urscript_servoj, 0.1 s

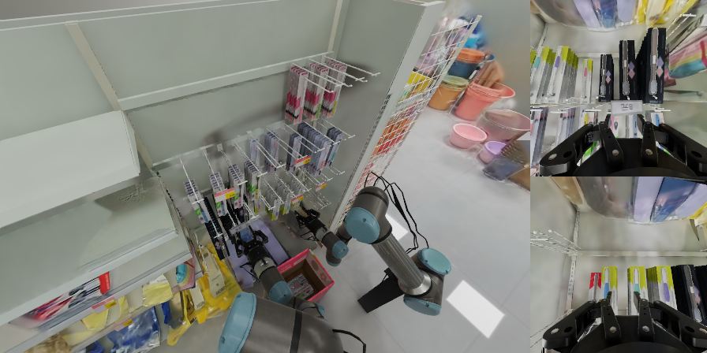R joints 115 -39 126 -256 -114 5, 539 -67 676, 98 2 -18, -2 100 0, 47. L joints 43 -85 155 -235 -45 -10, 493 291 850, 98 -2 -18, 2 100 0, 56. Camera 70 433 1690, 58 -34 -74, -50 -86 0
servoj([2.0155, -0.6887, 2.2070, -4.4643, -1.9833, 0.0789]) # right
rq_move(117) # right
servoj([0.7503, -1.4865, 2.7051, -4.1033, -0.7866, -0.1830]) # left
rq_move(92) # left

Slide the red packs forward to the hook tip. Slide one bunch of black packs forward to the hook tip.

servoj([1.9432, -0.6898, 2.2588, -4.5217, -1.8981, 0.0612]) # right
servoj([0.7028, -1.3760, 2.7227, -4.2166, -0.7338, -0.2036]) # left
rq_move(91) # left
